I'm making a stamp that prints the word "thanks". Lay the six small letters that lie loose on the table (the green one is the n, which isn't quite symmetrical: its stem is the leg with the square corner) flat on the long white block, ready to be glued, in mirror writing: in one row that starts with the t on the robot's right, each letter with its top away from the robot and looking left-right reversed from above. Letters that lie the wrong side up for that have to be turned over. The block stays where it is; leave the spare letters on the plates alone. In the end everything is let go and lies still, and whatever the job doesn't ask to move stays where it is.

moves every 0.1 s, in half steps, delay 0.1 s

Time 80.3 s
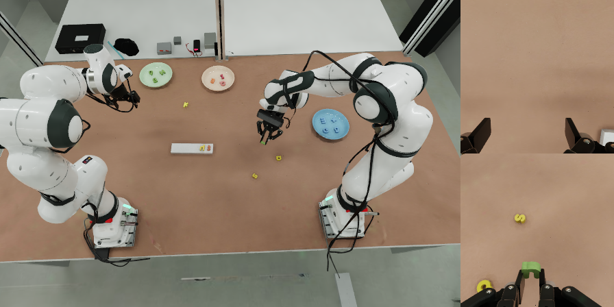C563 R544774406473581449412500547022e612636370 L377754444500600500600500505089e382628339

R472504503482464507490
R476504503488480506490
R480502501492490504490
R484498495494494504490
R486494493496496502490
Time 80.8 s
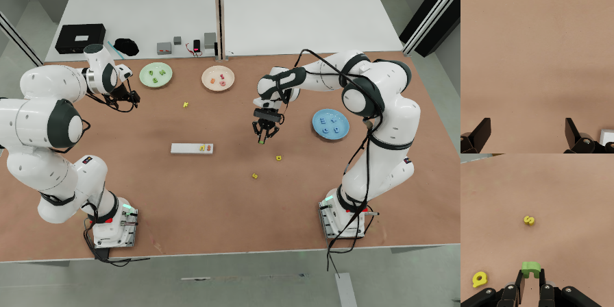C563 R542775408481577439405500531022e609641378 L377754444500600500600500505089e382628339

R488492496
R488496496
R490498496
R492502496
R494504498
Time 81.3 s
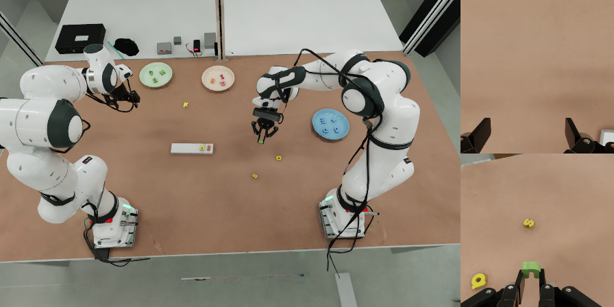C563 R541774407481576438404500529022e609642379 L377754444500600500600500505089e382628339

R498504500
hold
hold
hold
hold
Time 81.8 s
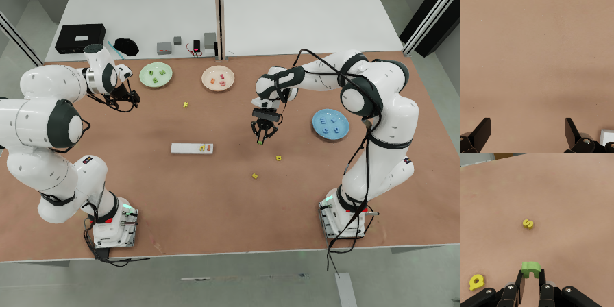C563 R540774407481575437404500529022e608643380 L377754444500600500600500505089e382628339

R498498500496484502490
R494498500490470502490
R490498500484456503490
R482504503482450503490
R478510505480448503490
R478512505480446503490
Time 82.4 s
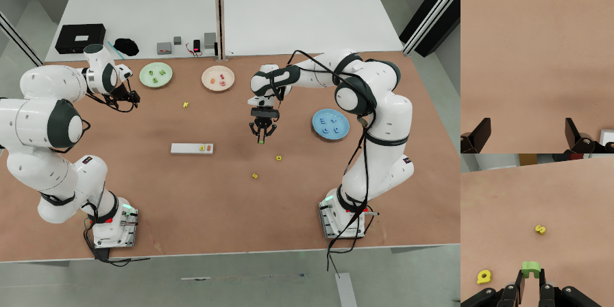C563 R541772406495571429400501508022e605647384 L377754444500600500600500505089e382628339

R478528505480446501490
R478542505480446501490e453614572
R478552505482450499490e453620568
R476556505482454499490
R480554507484466499490
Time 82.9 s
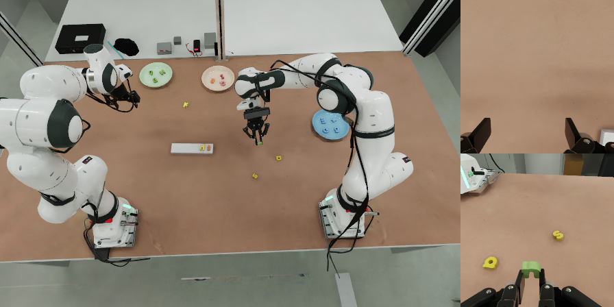C563 R539777406521562425403502474022e597663395 L377754444500600500600500505089e382628339

R484548507486474501490
R486542505492482502490e487574531
R490534504494490502490e499556526
R490526500496494502490
R492520500
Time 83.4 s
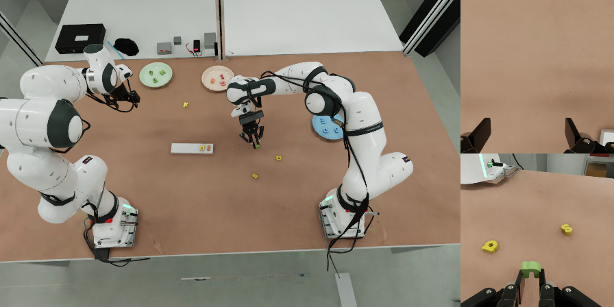C563 R537787407533558425408501460022e593677401 L377754444500600500600500505089e382628339

R494516498
R494514496e517522519
R494512494e521522521
R492510494
R492506494
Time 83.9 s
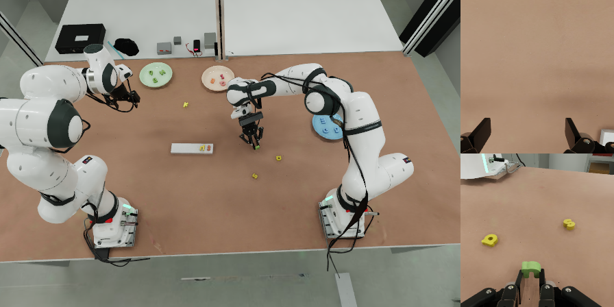C563 R538790407534557425409501459022e593681403 L377754444500600500600500505089e382628339

R492504496
R494506492
R494508488
R497512486
R499516486e519512515
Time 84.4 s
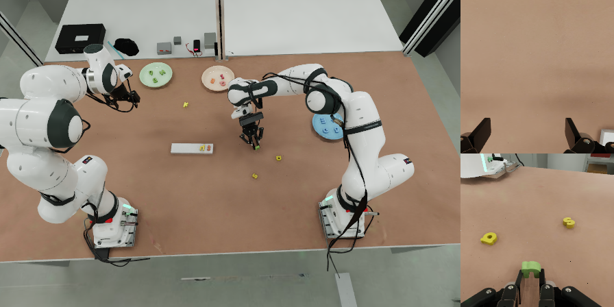C563 R538791408533557425408500460022e595683404 L377754444500600500600500505089e382628339

R499516486e523514517
R497516484
R497512486
R497510486
R494508488
